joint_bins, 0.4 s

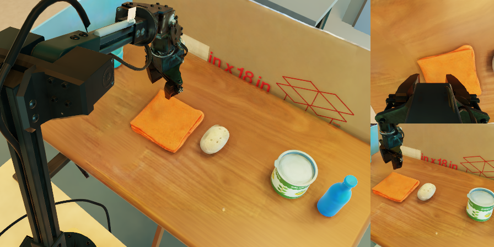R joints 16 17 11 2 58 29, 333 105 69, 5 6 -100, -24 -97 -7, 39. Camera 16 -184 564, 45 34 -83, 60 -80 0

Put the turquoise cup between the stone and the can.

173 164 73 132 136 195 148
